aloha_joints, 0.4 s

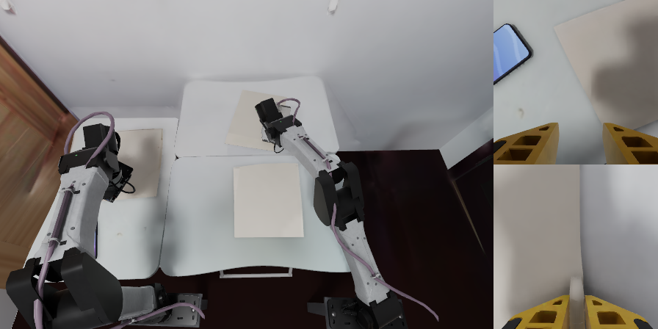R joints 27 152 133 -45 21 34, 571 -55 18, 55 -13 -83, -22 -98 1, 8. L joints 17 89 72 -58 -20 -51, 298 425 145, 15 40 -90, 94 -34 0, 30. Camera 29 35 802, 47 2 -88, 3 -100 -1
[0.289, 1.547, 1.259, -1.011, -0.347, -0.883, 0.32, 0.467, 2.646, 2.328, -0.777, 0.374, 0.590, 0.09]

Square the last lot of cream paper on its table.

[0.289, 1.547, 1.259, -1.011, -0.347, -0.883, 0.32, 0.467, 2.635, 2.305, -0.764, 0.374, 0.591, 0.00]
